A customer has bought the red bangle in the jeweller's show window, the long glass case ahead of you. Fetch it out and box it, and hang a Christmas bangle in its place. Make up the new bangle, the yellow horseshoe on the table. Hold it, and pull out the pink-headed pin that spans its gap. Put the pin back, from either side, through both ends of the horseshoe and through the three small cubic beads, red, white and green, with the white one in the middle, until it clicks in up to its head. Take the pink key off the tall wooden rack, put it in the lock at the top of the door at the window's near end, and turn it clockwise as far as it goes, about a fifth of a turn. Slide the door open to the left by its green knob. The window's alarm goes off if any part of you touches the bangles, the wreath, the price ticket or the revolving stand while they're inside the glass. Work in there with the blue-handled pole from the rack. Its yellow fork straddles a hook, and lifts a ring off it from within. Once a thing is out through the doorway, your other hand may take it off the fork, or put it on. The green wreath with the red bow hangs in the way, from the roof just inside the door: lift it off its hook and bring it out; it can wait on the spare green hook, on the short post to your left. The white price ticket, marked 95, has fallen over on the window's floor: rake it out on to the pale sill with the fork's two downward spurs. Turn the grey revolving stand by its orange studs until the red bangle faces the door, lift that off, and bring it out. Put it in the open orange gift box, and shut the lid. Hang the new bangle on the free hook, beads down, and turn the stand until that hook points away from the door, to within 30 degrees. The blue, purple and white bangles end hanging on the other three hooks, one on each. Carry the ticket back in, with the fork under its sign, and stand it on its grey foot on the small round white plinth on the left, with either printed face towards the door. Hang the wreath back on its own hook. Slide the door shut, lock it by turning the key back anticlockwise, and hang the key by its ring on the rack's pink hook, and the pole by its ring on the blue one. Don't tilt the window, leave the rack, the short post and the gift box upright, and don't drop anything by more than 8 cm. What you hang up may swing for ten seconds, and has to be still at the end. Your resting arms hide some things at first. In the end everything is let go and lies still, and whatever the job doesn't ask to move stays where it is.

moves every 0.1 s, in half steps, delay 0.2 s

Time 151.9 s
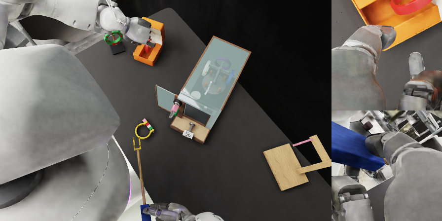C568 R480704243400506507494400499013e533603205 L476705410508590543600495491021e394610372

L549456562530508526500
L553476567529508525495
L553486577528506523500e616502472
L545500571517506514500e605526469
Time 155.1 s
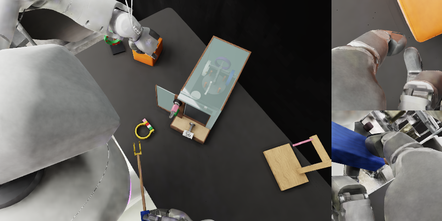C568 R480704240400505507495400499013e533602202 L477709394490593537598515488005e406602371

L480522404489512495509
L481522403492510494508
L482522401492510494506
L485522401493508495507
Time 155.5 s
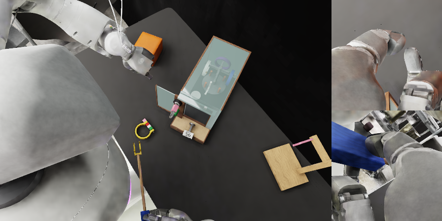C568 R480704240400505507495400499013e533602202 L473713372499596529597508477009e401602371

L486522399495508497505
L493522399497508498506e543506494
L500522400497506498500e557510492
L511524402496510499500
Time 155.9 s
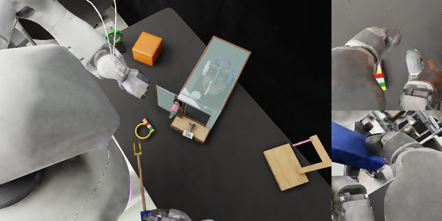C568 R480704240400505507495400499013e533602202 L472717349506597524595502470017e404605371

L517528404494512501500
L522528410495512504500
L528528416494512505500
L521524439494510505500
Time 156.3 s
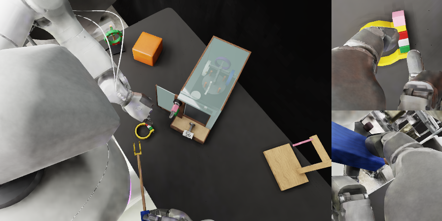C568 R480704240400505507495400499013e533602202 L476722327509598520592499462020e416610368

L511520461497508505500
L503510485
L494506501
L493504507
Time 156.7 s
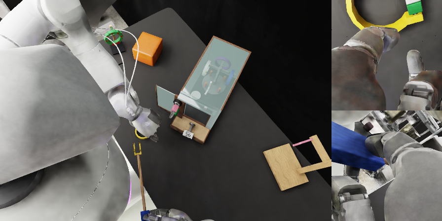C568 R480704240400505507495400499013e533602202 L482725315509598515590499456020e426615365

L493504507
L493504507
L494504508
L497502505
L498502503
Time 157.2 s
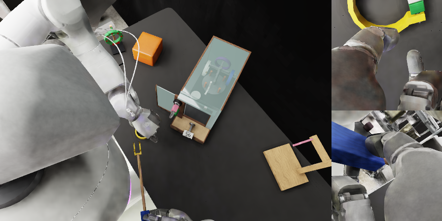C568 R480704240400505507495400499013e533602202 L481726314508598515589500455020e426615364

hold
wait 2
L498516499
L497532500
L496536499
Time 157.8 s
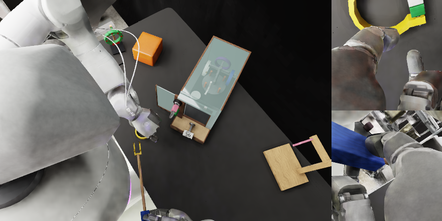C568 R480704240400505507495400499013e533602202 L481726315508598516590500455020e426615364

L498534499
L500522497500500500493
L498510499500500500493
hold
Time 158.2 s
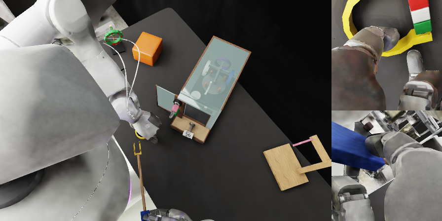C568 R480704240400505507495400499013e533602202 L481733315508598516590500456019e428620363

hold
L500500500500502500486
L500500500500502500486
hold
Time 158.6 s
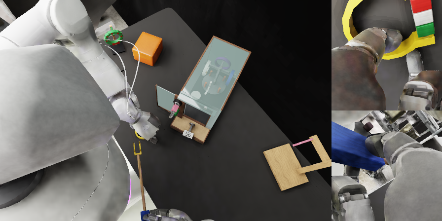C568 R480704240400505507495400499013e533602202 L480734315508598516590500456015e428621362

hold
hold
hold
hold
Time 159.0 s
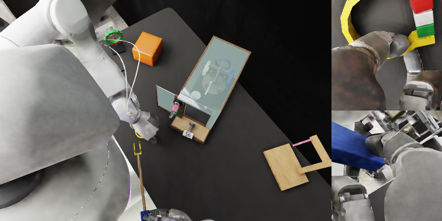C568 R480704240400505507495400499013e533602202 L480734315508598516589500455002e428621363

L500484500
L500468500499498502500
L493460500485490507500
L487456498473482510500
L485462497467476511500
L483468493464474513500
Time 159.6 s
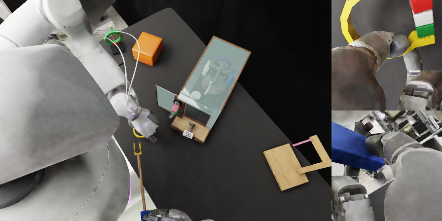C568 R480704240400505507495400499013e533602202 L479727314504600508591500459002e424617365

L483474496464472513500
L484478498466470513500
L486482500466468513500
L490484500466466513500
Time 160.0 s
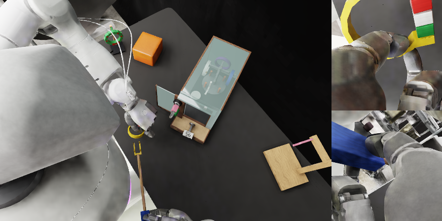C568 R480704240400505507495400499013e533602202 L476721313495598481598501479002e414616369

L493480503467466511500
L498474506469466510500
L503470507467468511500
L508466506465470512500
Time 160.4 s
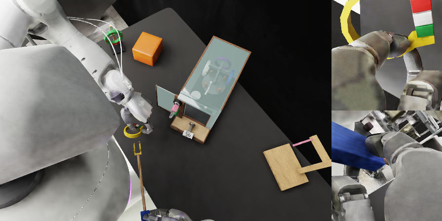C568 R480704240400505507495400499013e533602202 L474716313495589455600508503002e405618371

L509468504465470514500
L509472501464472516500
L508480496464476516500
L505488493468476517500
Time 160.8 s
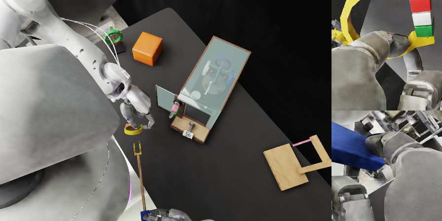C568 R480704240400505507495400499013e533602202 L476709314500573432595521522002e398619371

L501492496476482513500
L500496497484488508500
L500498497492494504500
hold
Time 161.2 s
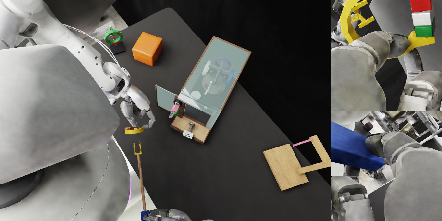C568 R480704240400505507495400499013e533602202 L477706313504557418588537531002e396622371

hold
hold
R499500509
R494500518
R493500527
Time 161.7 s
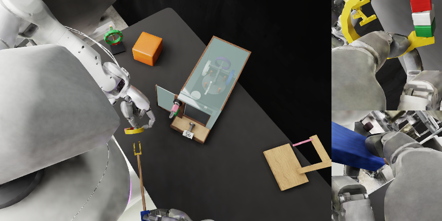C568 R480704240400505507495400499013e533602202 L477706313505556417587538531002e395622371

R492500531
R495500531
R496500529
R497498525 L501500498488500499500
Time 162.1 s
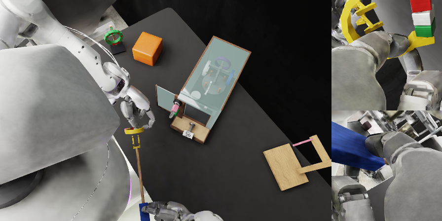C568 R479703246400505507495400499013e533603206 L477706313505556417587538531002e395622371

R496494519 L501502496480500498500
R497488510 L500506490472500497500
R500486503 L501506488465500497500
R501488498 L500506490472502497500
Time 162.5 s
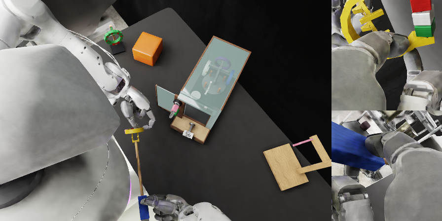C568 R478702251400505507495400499013e534603209 L477706312506546411587540527002e396625370

R500492500 L499504492481502499500
L501502496491500499521
L500502500498500499521e492510497
L500500500500500500512e490508497
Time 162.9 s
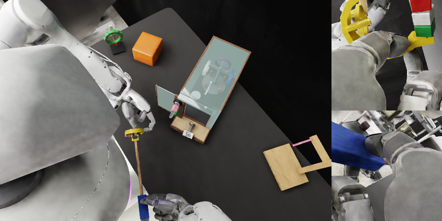C568 R478700251400505507495400499013e533601208 L477707310506529404588543519005e399630369

hold
hold
hold
hold
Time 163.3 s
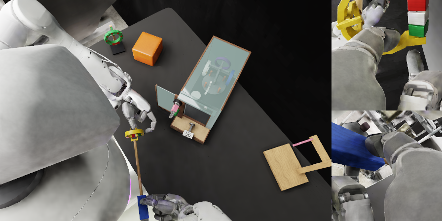C568 R478700251400505507495400499013e533601208 L477707311506529404588543519018e398631368

L500494514
L498490530
R525496496500512497491 L491484550507498497500
R549494493499524492491 L488478562512498496500
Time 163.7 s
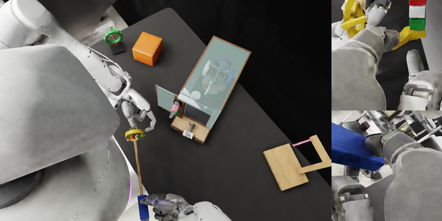C568 R478700251400505507495400499013e533601207 L477707312506528404588543518018e396630369

R568494487499538494491 L472466578532494493515
R579492482497546500491 L457456587551490487515e386444498
R564494521498546506491 L466454599556488483522e384452486
R549496559499544509491 L474456602557490482517
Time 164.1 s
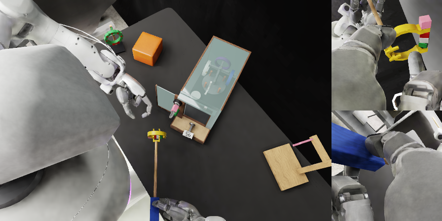C568 R490699249405509529491400502013e531598198 L472700326509545411590535527029e386622370

R528496574497532508491 L504464598558494477527
R514494584495522507491 L529474597557498475521
R507490573497516505491 L552488586556504476527
R501488557499510502491 L568500580555508478519
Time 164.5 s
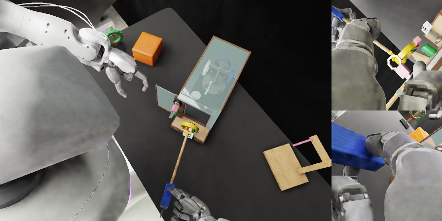C568 R500698262417505556498400506013e531599196 L469692347523576439592505540061e370615367

R501484560497510500491 L579496568556510481516
R502482566496510502491 L586490559556508483511
R509484563499508502491 L590478547549506486505
R514488556499506502491e505504523 L590468535541502490500
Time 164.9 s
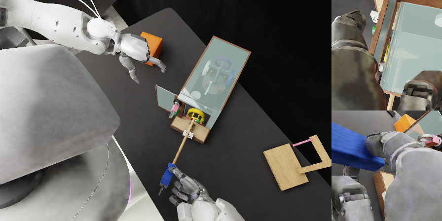C568 R501695277423505564500400508013e532598203 L484691363533591474592475529090e377614370

R520492548 L568470522529500494500
R526494543497498500491 L546478511518500496500
R527494541 L523490509510498497500
R526494543 L507496505
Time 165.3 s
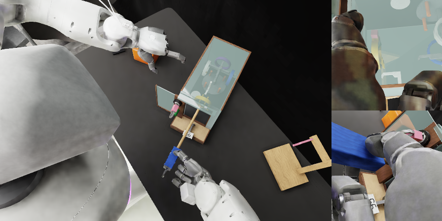C568 R504693288426505567501400509013e533598208 L499686369539592496591463519092e388613372

R525494540499498502491
R525494537
R517496527500496500491
R512498518
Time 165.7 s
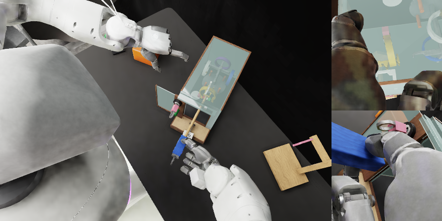C568 R512691298425506566502401511013e534599216 L502685370540592500590461518092e390613372

R506498509
hold
hold
hold
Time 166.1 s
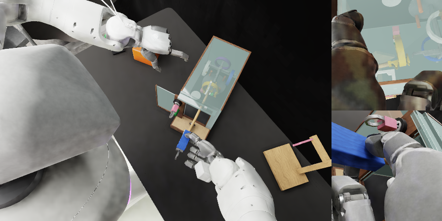C568 R514691301424506565501401511013e534599219 L502685370540592501590461518092e390613372

hold
R501500506
R505502513497500500491
R509500521
R514500529
R515502530
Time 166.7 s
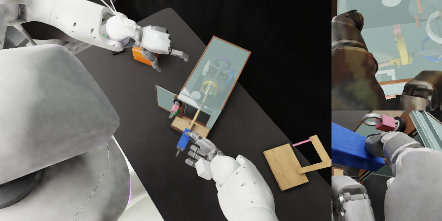C568 R515691303424506565502401512013e534600221 L502685370540592501590461518092e390613372

R512502528
R507508517
R503514507
R500518500
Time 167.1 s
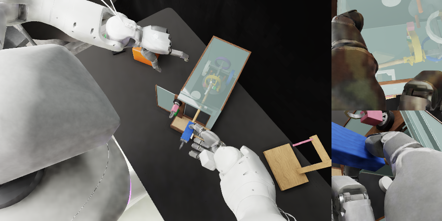C568 R518691309424507565501401512013e534601225 L502685370540592501590461518092e390613372

R500520500
R498526496
R495528494
R487516476
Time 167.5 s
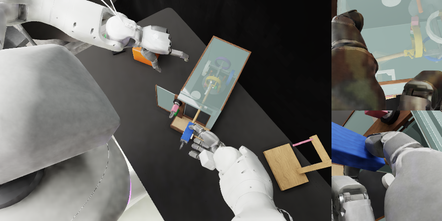C568 R518695310424506565502401512013e534604227 L502685370540592501590461518092e390613372

R480506459
R479506461
R476508468498504499491
R480510483497506500491
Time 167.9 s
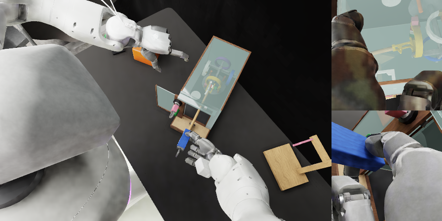C568 R515698305424506564502401512013e534605225 L502685370540592501590461518092e390613372

R485510497
R492506501
hold
Re501504491
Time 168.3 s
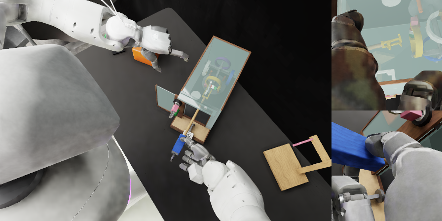C568 R511700301425507566502401513013e534605222 L502685370540592501590461518092e390613372

Re501504491
hold
hold
hold
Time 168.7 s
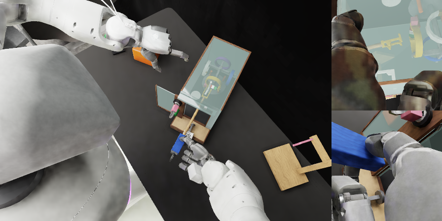C568 R510700301425507566502401513013e534606222 L502685370540592501590461518092e390613372

hold
hold
hold
hold
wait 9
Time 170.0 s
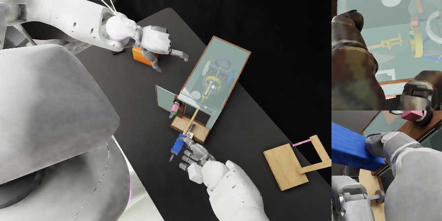C568 R510700301425507566502401513013e534606222 L502685370540592501590461518092e390613372

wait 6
R512510494495498504491
R523520489489496505491
R525528496489500505491
R527532504491506506491
R511526523495516504491
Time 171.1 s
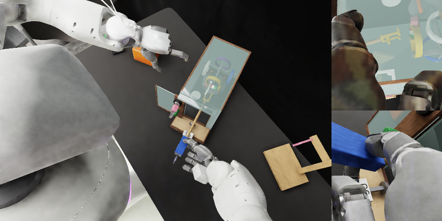C568 R513703300424508565504402517013e534607223 L502685370540592501590461518092e390613372

R499518539497526500491
R500516549499528502491
R505514552499526502491
R516508546500514500491
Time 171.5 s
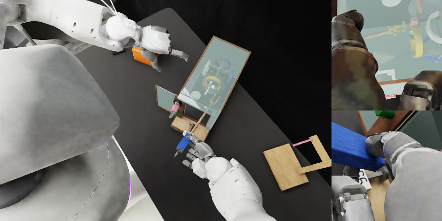C568 R517709306435510575509403521013e534611226 L502685370540592501590461518092e390613372

R525502540
R522500531
R512500521
R504500508500496500491
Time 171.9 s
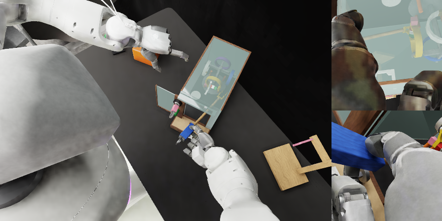C568 R521710315441510581511403520013e533615231 L502685370540592501590461518092e390613372

R496500499500494500491
R492500494500490500491
R491500491499486502491
R492500494500486500491
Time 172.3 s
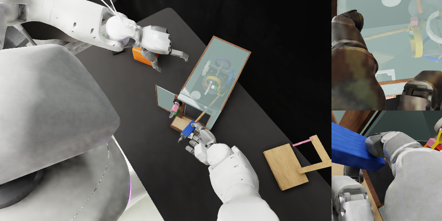C568 R521710316439510578510403520013e532616233 L502685370540592501590461518092e390613372

R492500497500488500491
R494500498502488501491
R494500498502488501491
R494502501500488500491
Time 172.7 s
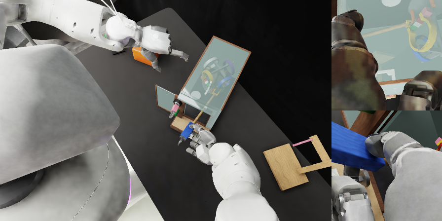C568 R520710315431510572509403521013e532616234 L502685370540592501590461518092e390613372

R497502505501488498491
R495502507501488498491
R495502507500488500491
R497502505500492500491
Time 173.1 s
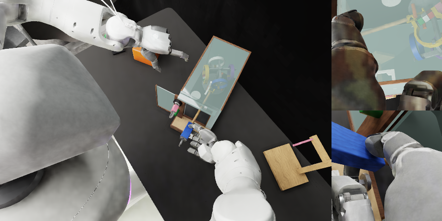C568 R519711316425510566506402521013e531617237 L502685370540592501590461518092e390613372

R497502505502494501491
R491500489
R485498472500502500491e503478495
R486498465498508499491e508470486
